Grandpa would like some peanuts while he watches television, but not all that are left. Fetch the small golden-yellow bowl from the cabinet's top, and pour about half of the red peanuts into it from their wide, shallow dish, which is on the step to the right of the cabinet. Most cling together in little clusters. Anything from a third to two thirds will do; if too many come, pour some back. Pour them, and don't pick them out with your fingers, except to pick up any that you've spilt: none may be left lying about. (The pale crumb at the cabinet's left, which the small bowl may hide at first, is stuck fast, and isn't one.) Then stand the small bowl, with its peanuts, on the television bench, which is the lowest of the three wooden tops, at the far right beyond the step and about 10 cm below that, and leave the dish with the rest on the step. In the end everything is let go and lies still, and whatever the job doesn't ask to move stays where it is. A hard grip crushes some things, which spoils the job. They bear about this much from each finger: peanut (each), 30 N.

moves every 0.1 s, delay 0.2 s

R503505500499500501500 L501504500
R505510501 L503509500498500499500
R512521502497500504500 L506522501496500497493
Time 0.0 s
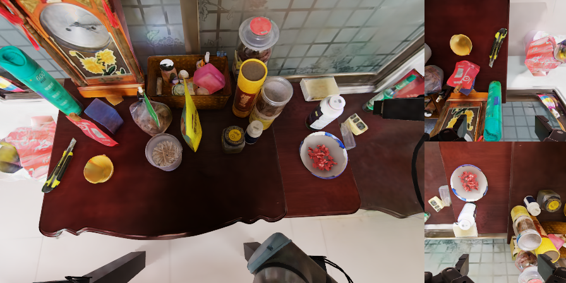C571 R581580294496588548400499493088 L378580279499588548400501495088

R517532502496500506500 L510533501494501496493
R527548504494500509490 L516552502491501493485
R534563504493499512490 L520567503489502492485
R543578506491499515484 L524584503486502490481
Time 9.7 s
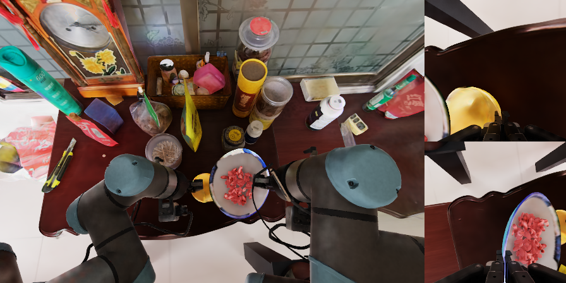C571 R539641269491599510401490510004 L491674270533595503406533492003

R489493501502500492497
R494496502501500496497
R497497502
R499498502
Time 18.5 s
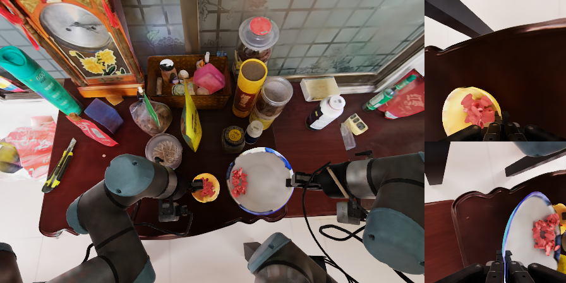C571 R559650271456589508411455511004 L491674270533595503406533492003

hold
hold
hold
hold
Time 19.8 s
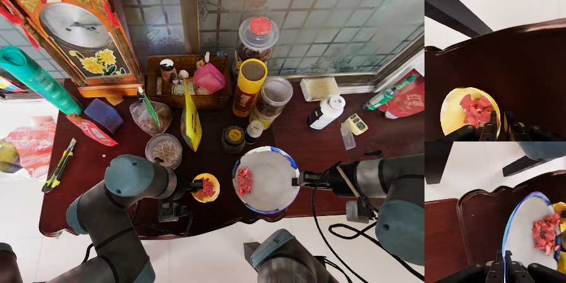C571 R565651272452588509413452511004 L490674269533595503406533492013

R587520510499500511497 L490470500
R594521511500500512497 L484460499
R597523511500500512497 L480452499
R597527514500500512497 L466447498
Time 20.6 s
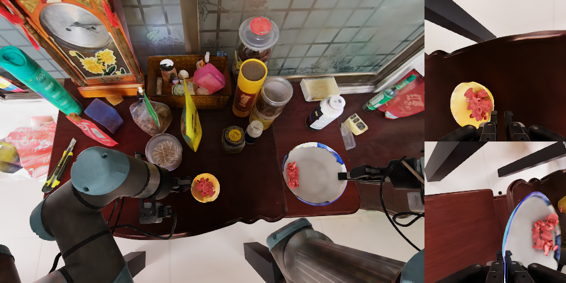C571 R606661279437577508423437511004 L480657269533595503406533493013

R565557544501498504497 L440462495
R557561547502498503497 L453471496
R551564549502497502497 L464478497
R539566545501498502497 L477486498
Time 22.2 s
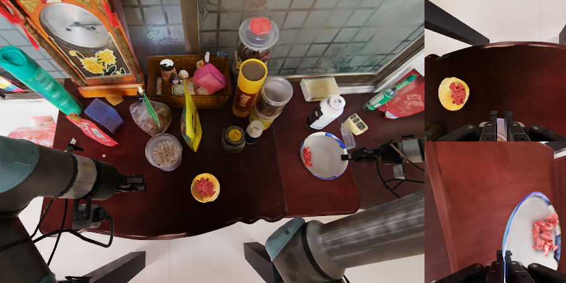C571 R634703304432573507427432508004 L459643267533595503406533492013

hold
hold
hold
R500499500500499500514
R500499500500499500514
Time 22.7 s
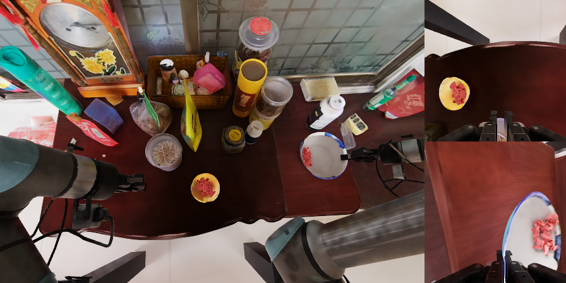C571 R634703304432573507427432508004 L459643267533594503406533492013

R500499500500499500514
R501499500501500500514
R501500500501500500511
hold
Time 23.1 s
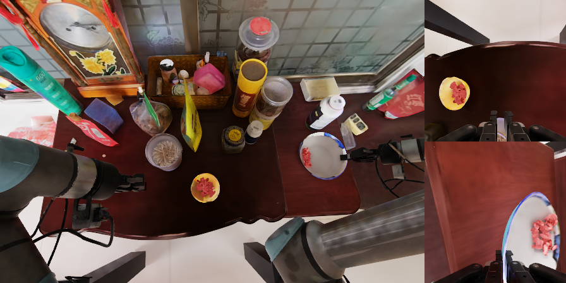C571 R634703304432573506428432508018 L459643267533594503406533492013

hold
hold
hold
hold
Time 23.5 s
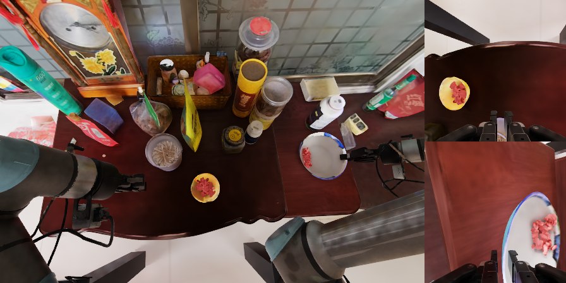C571 R634703304432573507427432507017 L459643267533594503406533492013

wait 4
R503496500
R506493500
R515484499
R523476498
R512464495500499498500
R498455491500499497500
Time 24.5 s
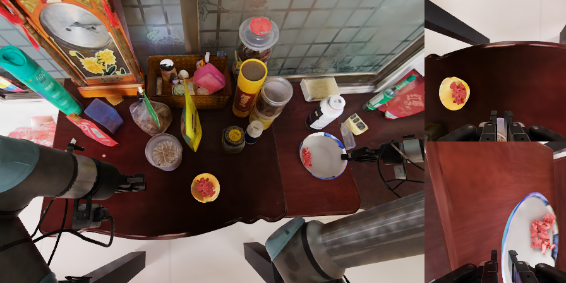C571 R636701304432573507428431507017 L459643267533594503406533492013

R472446487500498495500
R449440483500498494500
R430436481499497493500
R418434479499496492500
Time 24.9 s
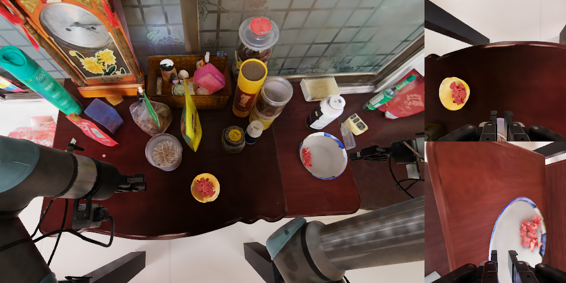C571 R634690301434575507426433507017 L459643267533594503406533492013

R409438477499496492500
R404442475500496491500
R398451474500496491500
R394459473500496490500
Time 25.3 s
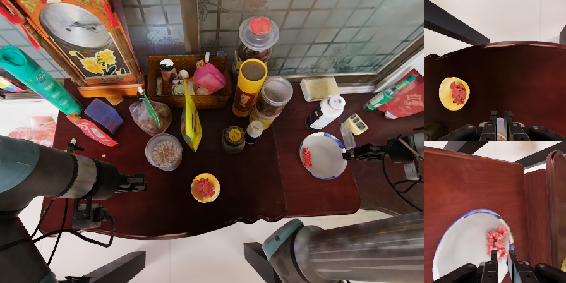C571 R614674297439579504421439505017 L459643267533594503406533492013

R391471472500496490500
R389479471500495489500
R387486471500495489500
R387490471500495489500
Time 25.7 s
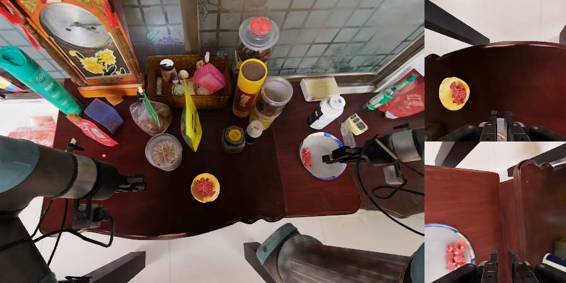C571 R589664290445584502416445502017 L459643267533594503406533492013

R386493470500495490500
R386494470500496490500
R386494470500496490500
R386494470500496490500
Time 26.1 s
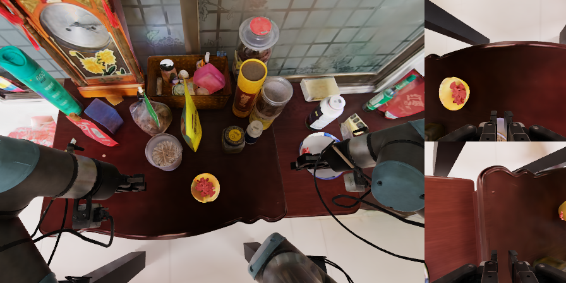C571 R562662284453588500412453499017 L459643267533594503406533492013

R392494471500496490500
R398495472500496490500
R412495475500496492500
R424496479500497493500
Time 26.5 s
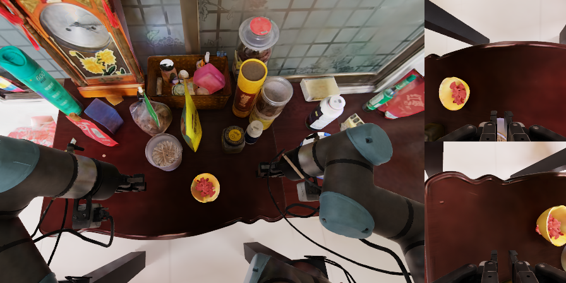C571 R535660277461592499408461496017 L459643267533594503406533492013

R442497484500497495500
R457497489500498496500
R472498493
R484499496
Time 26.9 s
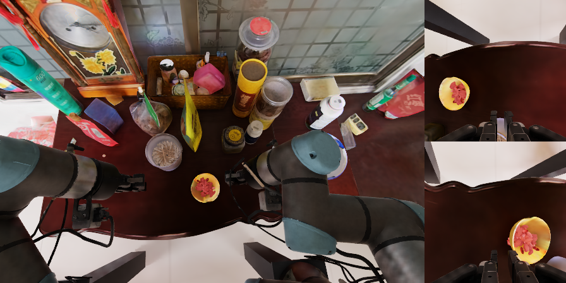C571 R518660272466594498406466494017 L459643267533594503406533492013

R491499498
R496499500
hold
hold
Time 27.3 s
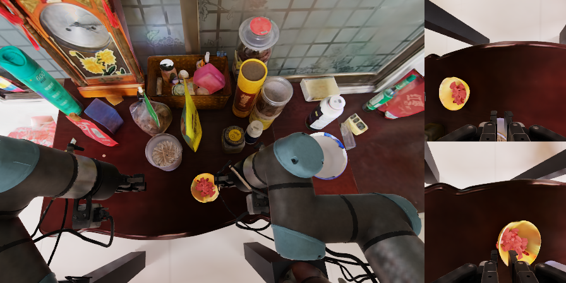C571 R514659271467594497406467493017 L459643267533594503406533492013

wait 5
R500505499
R499509498
R497519497
R495529495
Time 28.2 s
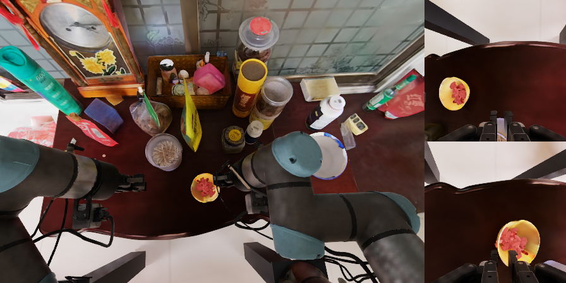C571 R514659272468595498406467493017 L459643267533594503406533492013

R493534495
R491537496
R491533496
R492528497
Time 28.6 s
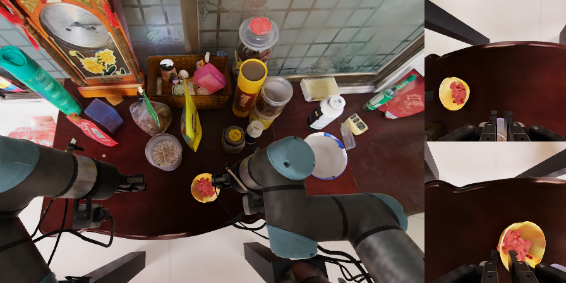C571 R512666271468595498406467493017 L459643267533594503406533492013

R494519497
R496512498
R498507498500500500483
R499504498500500500483
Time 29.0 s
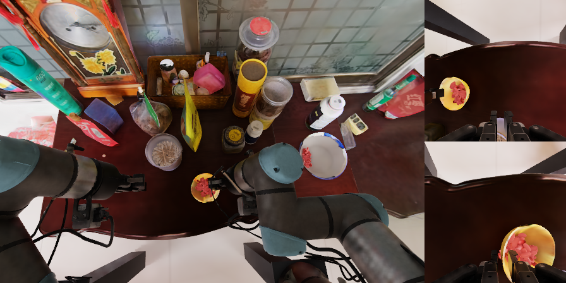C571 R511672271468595498406467493017 L459643267533594503406533492013

R500503498500500500483
R500502498
R500501499500500500489
hold
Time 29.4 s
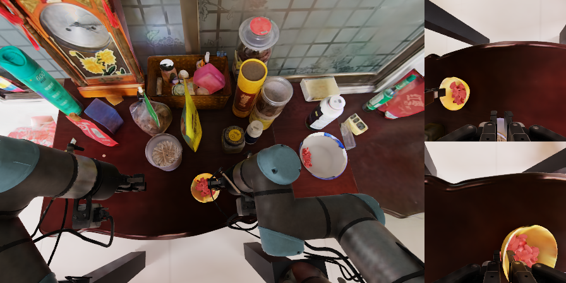C571 R510673271468595498406467493003 L459643267533594503406533492013

hold
hold
hold
hold
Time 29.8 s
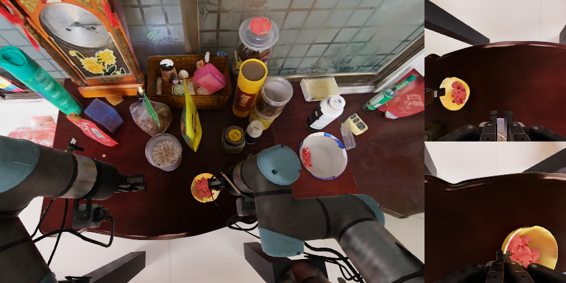C571 R510673270468595498406467493003 L459643267533594503406533492013

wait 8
R500495499
R500490499
R503477500
R505464502
R527460504
R548461506
R573471507
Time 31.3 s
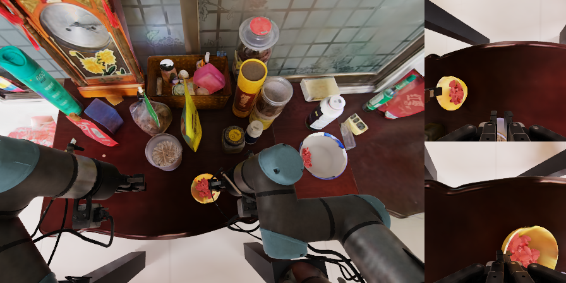C571 R511668270468595497406467493003 L459643267533594503406533492013

R592481508
R604489509
R611493509
R614496508
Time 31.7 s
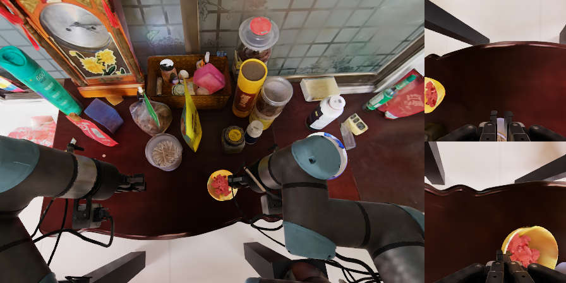C571 R526662271468595497406468493003 L459643267533594503406533492013

R616497508
R618498508
R618498508
R619500508
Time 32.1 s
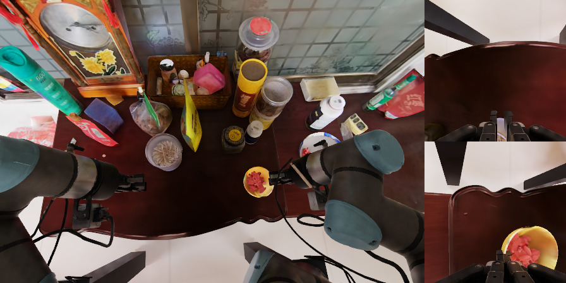C571 R556661274468595497406467493003 L459643267533594503406533492013

R619502509
R619506510
R618509511
R618513512
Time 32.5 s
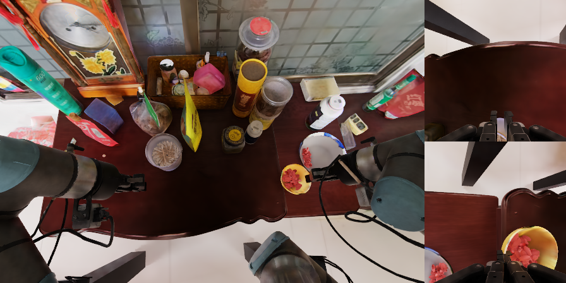C571 R581661276467594497406467493003 L459643267533594503406533492013

R618516513
R618520515
R617522516
R617524516
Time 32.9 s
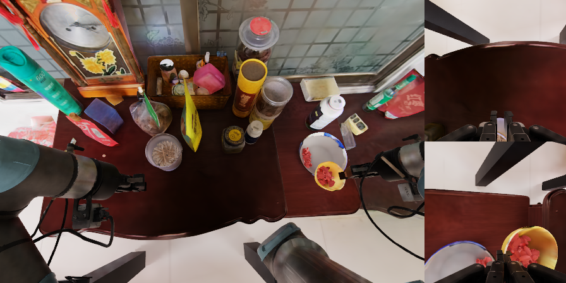C571 R612665280467594498406467493003 L459643267533594503406533492013

R617525516
R616528516
R615530516
R610539514
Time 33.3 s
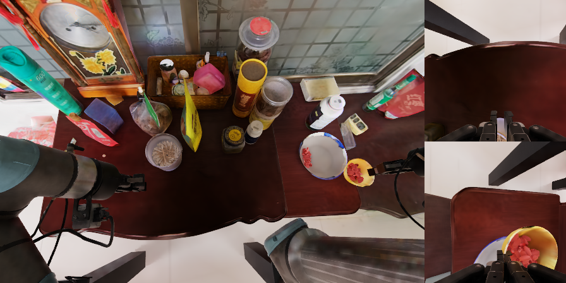C571 R639670284467594498406467493003 L459643267533594503406533492013

R605547513
R596559511
R588568509
R579575507
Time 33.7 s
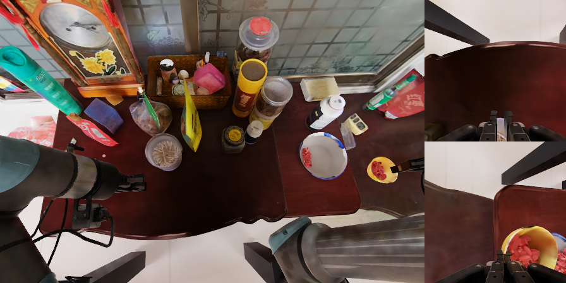C571 R665680287467594498406467493003 L459643267533594503406533492013

R573580505
R557581503
R544580502
R528572501
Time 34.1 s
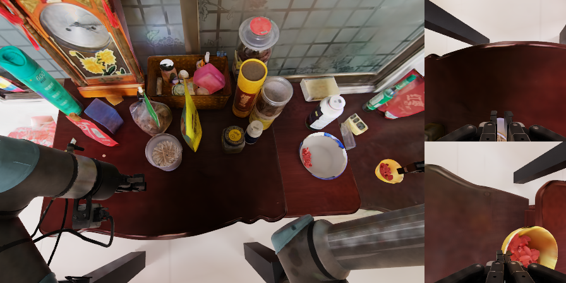C571 R683698289467594498406467493003 L459643267533594503406533492013

R518565500
R510551500
R506539500
R504527500
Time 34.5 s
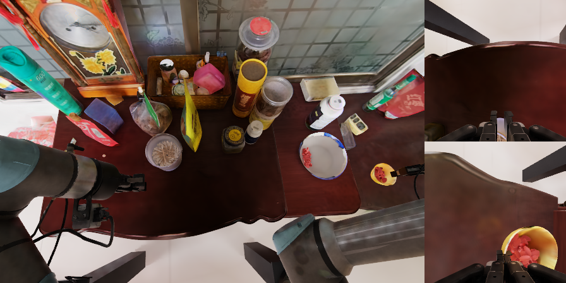C571 R689714290467594498406467493003 L459643267533594503406533492013

R504520500
R503512500
R503507500
R503503499
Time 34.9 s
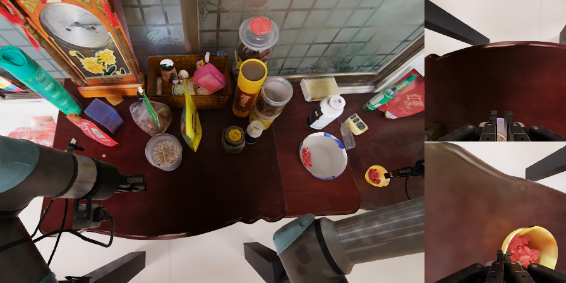C571 R689722290467594498406467493003 L459643267533594503406533492013

R503501499
R503500499
R503500500
R503499500
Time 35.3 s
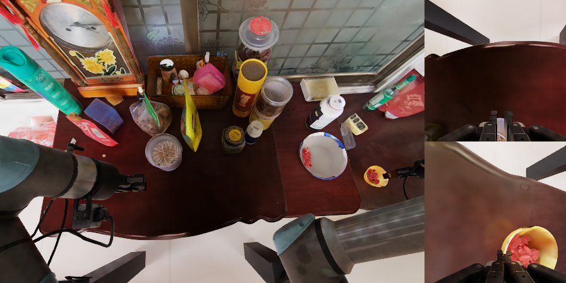C571 R689723290467594498406467493003 L459643267533594503406533492013

hold
hold
hold
hold
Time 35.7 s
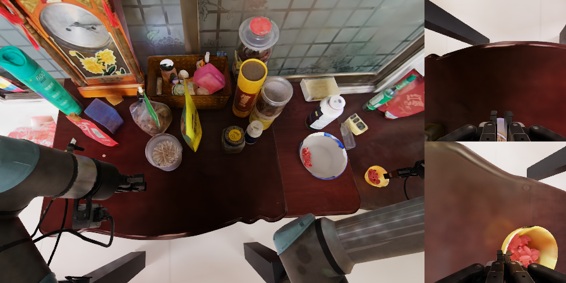C571 R690723290468595498406468493003 L459643267533594503406533492013

hold
R499500500500500500514
R499500500500500500510
R499500500500500500510
R499500500500500500510
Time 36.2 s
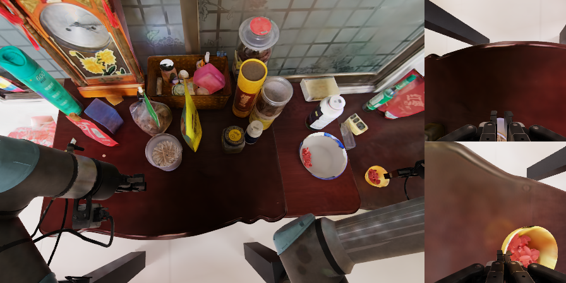C571 R690723290467595498406467493003 L459643267533594503406533492013

R499500500500500500507
hold
hold
hold
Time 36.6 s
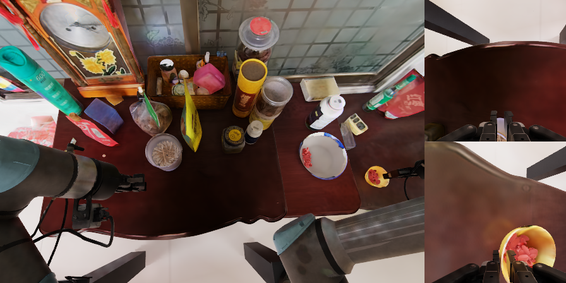C571 R690723289467594498406467493013 L459643267533594503406533492013

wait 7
R501497500
R503493500
R506483501
R510474501
R514461501
R518452501
R519450500
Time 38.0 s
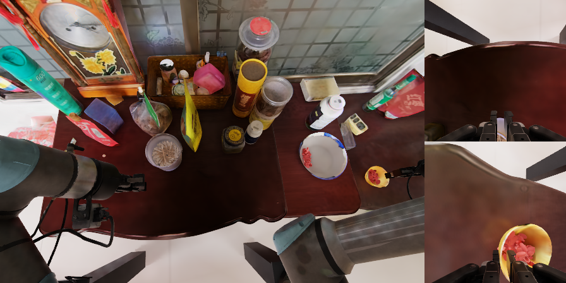C571 R691719290467594498406467493013 L459643267533594503406533492013

R518450500
R515459500
R512468499
R508479499
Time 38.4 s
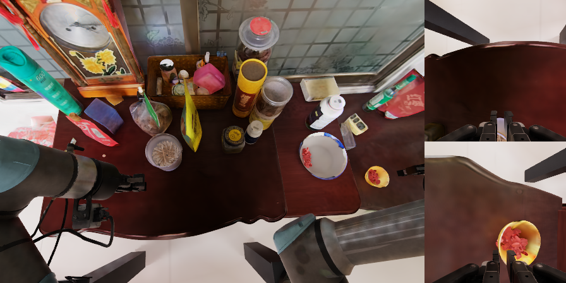C571 R695707290467594498406467493013 L459643267533594503406533492013

R505488499
R504493499
R503497499
R502498499
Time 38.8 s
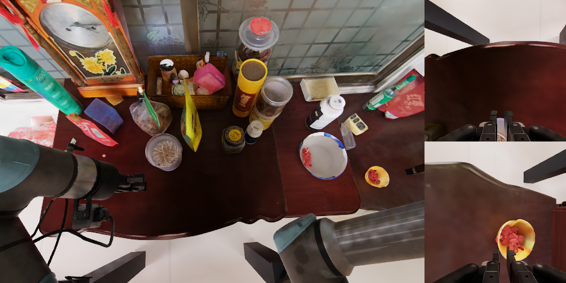C571 R697702290467594498406467493013 L459643267533594503406533492013

R502499499
hold
hold
hold
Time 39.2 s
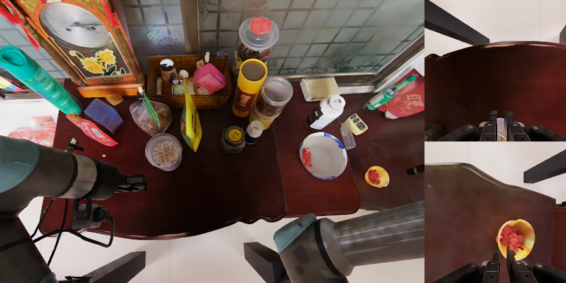C571 R697702290467594498406467493013 L459643267533594503406533492013

hold
hold
hold
hold
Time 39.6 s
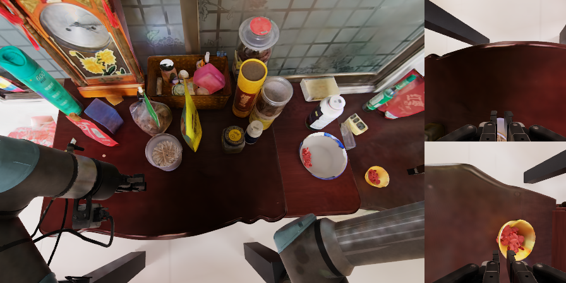C571 R697702290467595498406467493013 L459643267533594503406533492013

hold
hold
hold
hold
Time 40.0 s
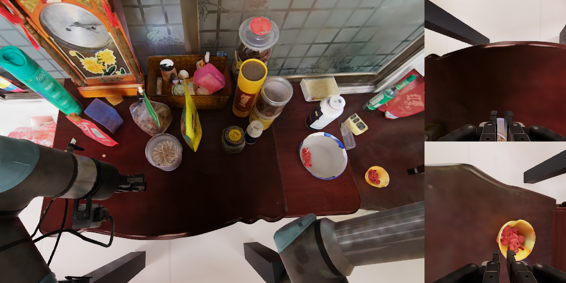C571 R697702290467595498406467493013 L459643267533594503406533492013

hold
hold
hold
hold
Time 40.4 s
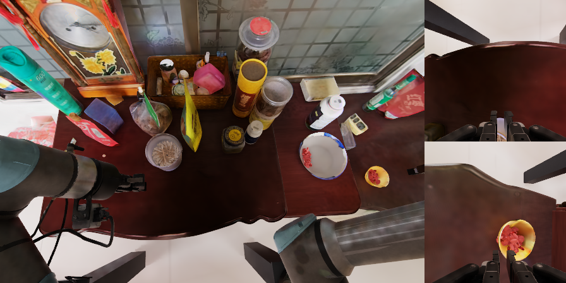C571 R697702290467595498406467493013 L459643267533594503406533492013

done
